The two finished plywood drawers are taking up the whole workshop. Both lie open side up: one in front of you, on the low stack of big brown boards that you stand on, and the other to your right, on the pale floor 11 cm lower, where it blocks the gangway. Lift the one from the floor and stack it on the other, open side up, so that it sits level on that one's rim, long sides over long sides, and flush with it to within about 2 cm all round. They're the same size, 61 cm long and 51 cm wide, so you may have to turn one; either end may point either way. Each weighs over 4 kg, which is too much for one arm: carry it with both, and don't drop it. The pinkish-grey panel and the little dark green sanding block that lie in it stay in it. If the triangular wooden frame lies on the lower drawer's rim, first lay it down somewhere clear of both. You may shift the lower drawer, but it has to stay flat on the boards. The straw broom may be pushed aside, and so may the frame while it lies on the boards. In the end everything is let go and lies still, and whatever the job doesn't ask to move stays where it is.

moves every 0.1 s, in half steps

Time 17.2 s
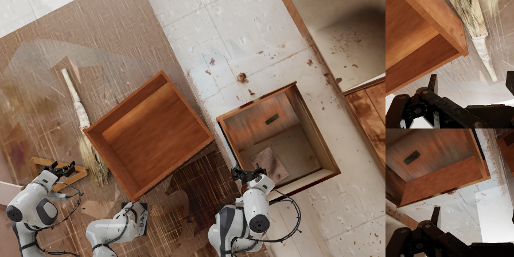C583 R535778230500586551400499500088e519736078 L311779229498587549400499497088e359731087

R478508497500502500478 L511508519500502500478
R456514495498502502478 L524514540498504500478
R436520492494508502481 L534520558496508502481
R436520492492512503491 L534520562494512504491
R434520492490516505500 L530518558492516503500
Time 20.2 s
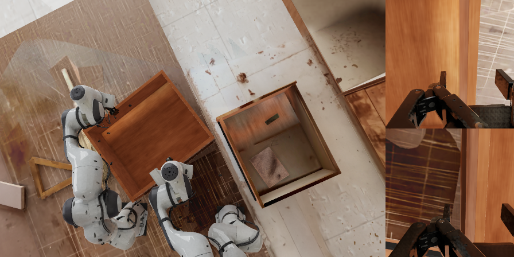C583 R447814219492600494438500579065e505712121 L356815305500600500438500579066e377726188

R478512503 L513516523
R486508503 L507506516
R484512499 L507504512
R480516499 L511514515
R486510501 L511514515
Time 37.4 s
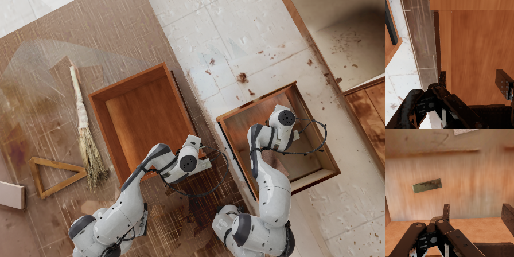C583 R574828275501600496408500460066e541716171 L465814250490597521409500459066e387714159

R565512486 L566498500
R565510486 L566496498504500502500
R563512488 L566492498504500502500
R563512488 L566490500506498504500
R567512486502498500500 L568490500504498504500
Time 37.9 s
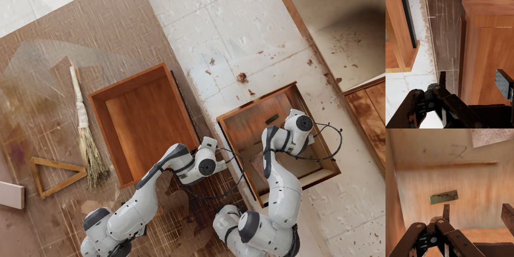C583 R591831271501600497408500460066e546718172 L483812250489596524409500459066e397719164

R567510486 L568490500504498504500
R565510486 L566492500
R565510488 L566496500506498502500
R567508488500498502500 L568508498506498502500
R565508486 L566518498506498504500
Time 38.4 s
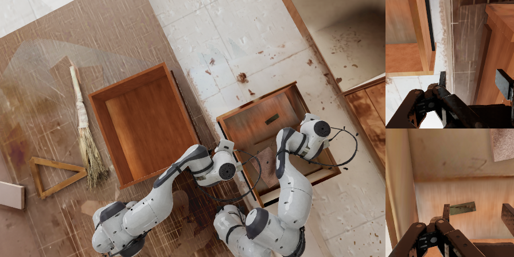C583 R609833266501600498409500459066e552721172 L501812249488595527409500458066e409727168

R565508486 L562528498
R565508486 L558534500504500502500
R565510486502498502500 L552542499
R565512486 L548546499504498502500
R565514488 L546552499
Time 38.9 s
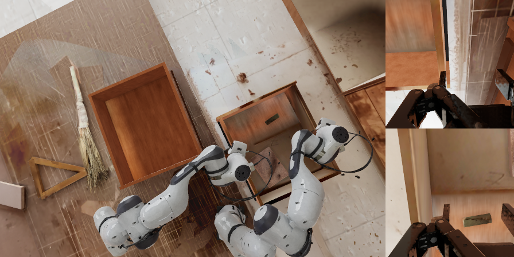C583 R627835262500600500409500458066e560725173 L515823248486595529409500458066e420738172

R565516490 L542554499504498502500
R563518488 L540554498
R565518486 L538554500
R565520486 L536558498
R563522488 L536560500
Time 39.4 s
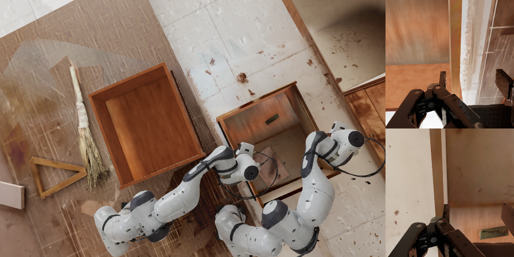C583 R644840258500600500409500458066e568731175 L525839247486594530410500457066e429750174

R536516494 L522534499
R530514496 L516528501
R530514494 L512528501
R541520491 L514540499
R524516495 L512528501
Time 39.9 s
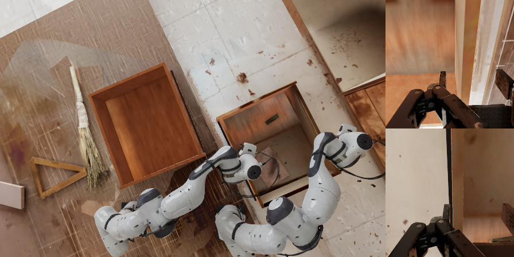C583 R654844256500600500409500458066e573737176 L529848247485594530410500457066e433758175

R514510501 L504504502
R510510499 L500492502
R516516495
R514516497
R512510501
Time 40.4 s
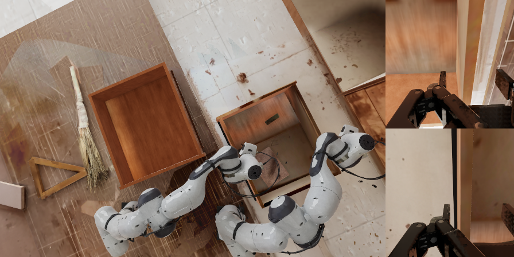C583 R657846255500600500409500458066e575739177 L530848247486594530410500457066e434759175

R510510501
R510512499
R510512497
R506506498
R502504500
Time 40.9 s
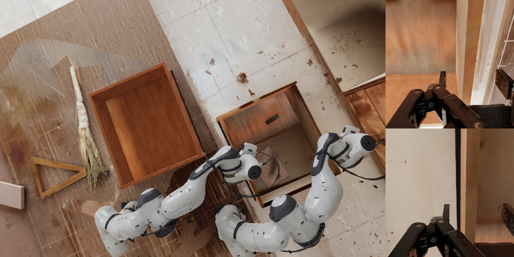C583 R659848254500600500409500458066e577741177 L530848247485594531410500457066e434759175

hold
hold
hold
hold
hold
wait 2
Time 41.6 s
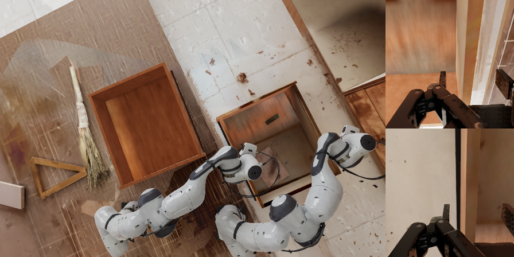C583 R659848255500600499409499458066e577742178 L530848247485594531410500457066e434759175

R500524500500500500489 L500522500500500502489
R500546500500500500489 L500546500500500502489
R502568500502500500491 L502568500502500500491
R502570500 L504568502
R500538498 L502536500
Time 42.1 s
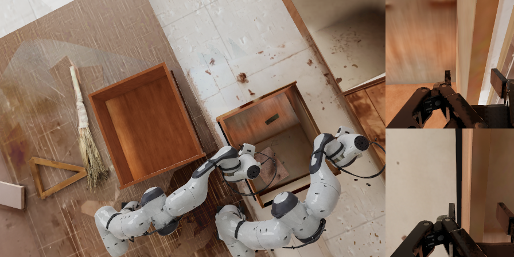C583 R659861255499600500409499458055e580747179 L529861246484594531410499457055e436764176

R500526500500500498460 L502524500500500498460
R500524498500500498460 L502526500500500500460
R500524498500500500460 L500526500500500500460
R502514500500500500460 L502512502500500498460
R502496500500500500468 L504492502500500498469
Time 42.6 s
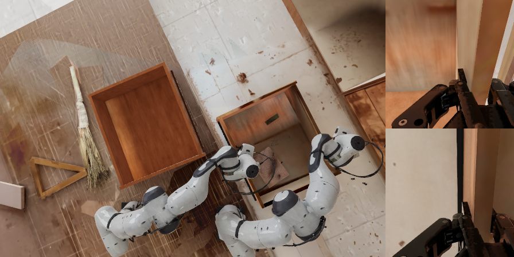C583 R659866255499600500409499458021e581749180 L529866246484594530410499457021e437766176

R498494498500500500477 L504492504500500498478
R498496498500500500480 L506494506502500498481
R498496498500500500480 L506494504502500498481
R498492498500500500480 L506490504502500498481
R498490498 L506488506
R498476498 L506474504
R500464498 L506460504
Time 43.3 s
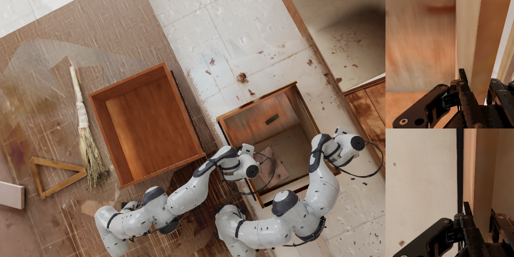C583 R659866254499600500409499458020e581748180 L529866246484594530410498457020e436766176

R500440498 L506436504
R500422502 L506414506
R498438506 L506428504
R498468504 L504458502
R500494504 L506484502
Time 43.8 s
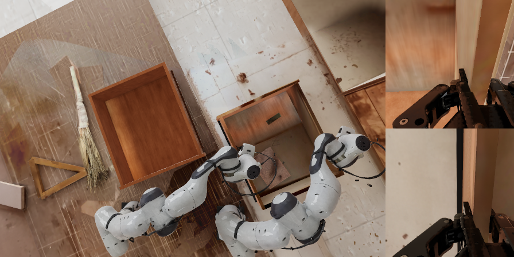C583 R659858254499600499409499458020e578745179 L528858246484594530410498457020e435762175

R502490504 L508482502
R504474506 L510468505
R504470506 L510464505
R500482504 L506470504
R498494502 L504476502
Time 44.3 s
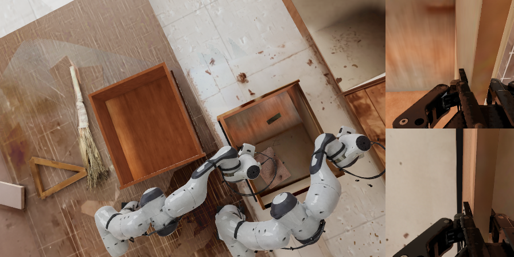C583 R659856254499600499409499458020e578744179 L529858246484594530410499457020e435762175

R498494502 L506478502
R500494502 L508484502
L506486502
L506488502
L506488502
L506490500
L506490500
R498482502 L504472502
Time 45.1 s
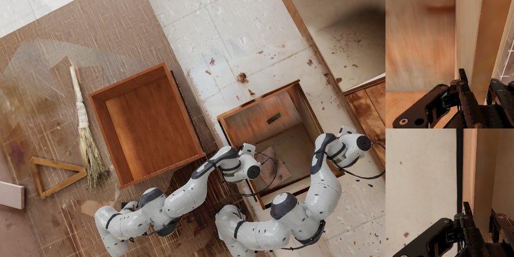C583 R659856254499600500409499458020e578744179 L529857246484594531410499457020e435761175

R498464502 L504454502
R496434506 L502424506
R492418507 L500410508
R485406515 L493396516
R481400521 L487392521
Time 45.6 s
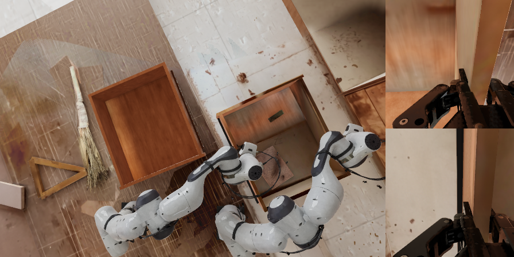C583 R658837257500600500409500458020e574738177 L527837249484594531410499457020e432754174

R474398528 L480390527
R470398532 L478392529
R466404536500498500490 L474396530
R463406540 L472400532500500498490
R457410545500496500490 L466404532500498498490
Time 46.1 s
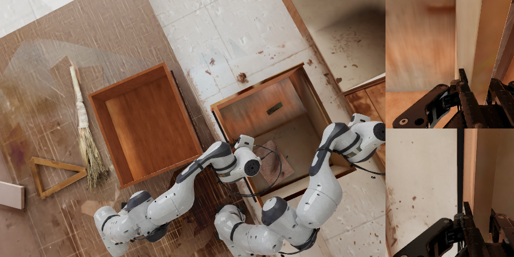C583 R649811266500600500410500457020e567733178 L519811256483594531410499456020e426746175

R453412549 L462406532
R447418551498496502490 L456412531500496498490
R445420551 L454416531
R447434545500498500490 L456430527500498498490
R451444539500498500490 L460440524502498498490
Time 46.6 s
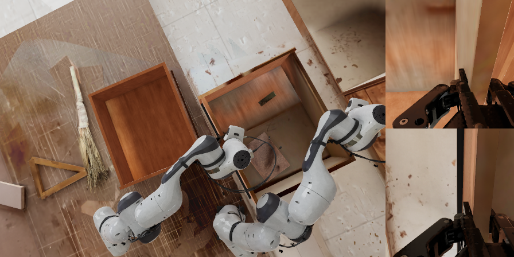C583 R635791278499600500411499454020e563733183 L505791264482594530412498453020e419739175

R454456533 L463452518
R452456533500498500490 L463456518502498496490
R446460531 L457458519
R444464529500498500490 L455460519
R440470522 L451466515500500496490
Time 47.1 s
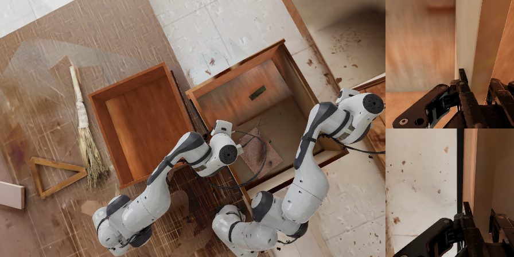C583 R621781285499600500413499451020e558732185 L491781268481594529413498451020e411731174

R441472520 L449470513
R437478514 L445476513
R433482510 L443480512
R432490506 L439484510
R432494504 L439488508
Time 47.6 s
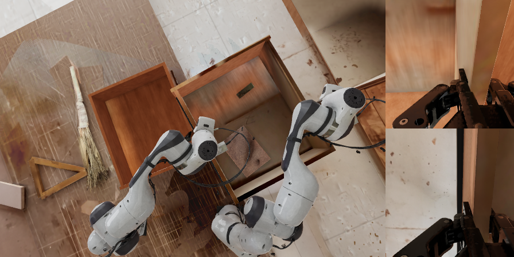C583 R605777287499600499413498451020e552726183 L476777270482594528413498450020e401723170

R434496502 L441492508504504498490
R434498500502502498490 L441494508504504498490
R434500500 L441494510504504498490
R432502500502504498490 L439496508504504498490
R430502502 L439496508
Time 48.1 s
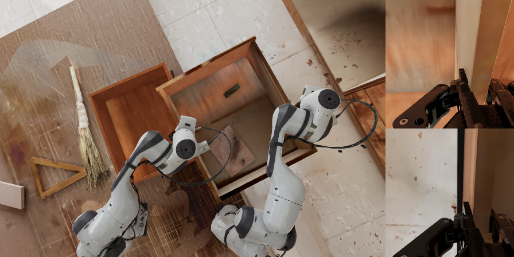C583 R585777286500600498412499452020e542719176 L456777272482594529412498452020e388716163

R432500502 L439496506
R434500502 L441496506504504496490
R434500502502504500490 L441496508
R434502502 L441496510
R434502504 L441494510
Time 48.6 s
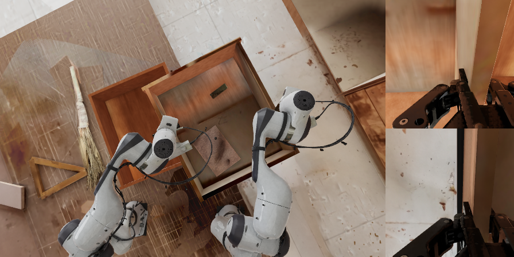C583 R567778285500600498411499454020e535715171 L437779272483594529412498453020e378712156

R434502506 L441494508504504498490
R434500504504502500490 L441494508
R434500504 L439494508
R434500504504504500490 L441492508
R434498504 L441492508502504498490
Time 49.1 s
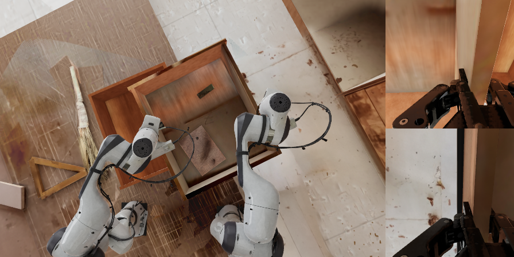C583 R549780284500600498411499455020e529712167 L419780273483594529411498454020e369710150

R434498504 L441490510
R434496506 L441490510
R434496506504502500490 L441490508504504498490
R434496504 L441490508506504498490
R434496504502504500490 L441490508504504498490
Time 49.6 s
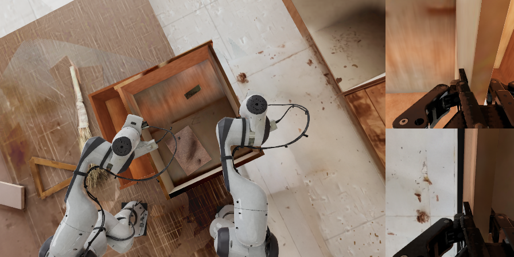C583 R531780283500600498410500456020e525711164 L400781274484594529410498456020e363710145

R434496506 L441488510504504498490
R434496506 L441486512504504498490
R434494506504504502490 L441486510504504498490
R434494504504504502490 L441486508504504498490
R434494506 L439486510504504500490
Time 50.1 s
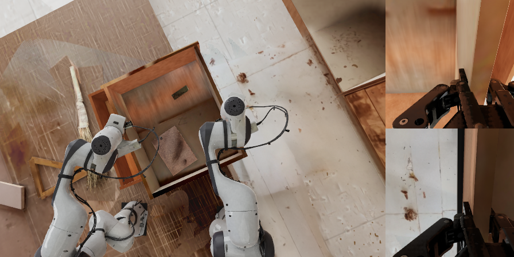C583 R512781281500600498409499458020e521711163 L382781275485595529410499457020e358710141

R433494508 L439488510506504500490
R433494508504504500490 L439488512506504500490
R433494508 L439488510
R433494510 L439488512
R433494512504504502490 L439486512504502498490
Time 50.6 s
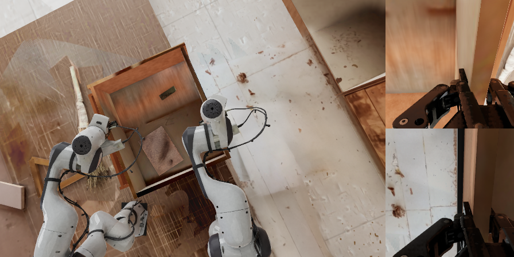C583 R494781280500600498409499459020e519711163 L364781276485594530409499459020e354711138

R433492512 L439484512504504498490
R431492510 L439484512
R433492510 L439486510
R435494512502504500490 L441486512504504500490
R433494512 L439486514
